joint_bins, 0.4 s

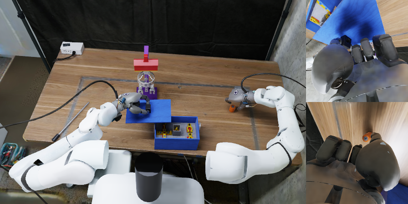R joints -19 -64 -37 -68 -82 57 -14, 576 -400 70, 13 -12 -98, -68 -74 0, 44, tips 7 -133 240, 12 -191 244, 17 -136 140, 37 -141 133, 51 -143 120. L joints 73 59 7 -152 18 36 -22, 401 72 222, 6 -58 -81, 99 10 0, 29, tips -37 144 237, -36 182 239, -8 145 143, 13 145 141, 30 153 122. Camera -339 -14 1292, 59 5 -81, 9 -100 1

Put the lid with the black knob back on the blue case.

128 128 128 128 128 128 128 124 128 128 128 128 128 128 128 128 128 128 128 128 128 128 128 68 113 220 118 173 175 120 0 128 128 128 128 128 128 128 128 128 128 128 128 128 128 128
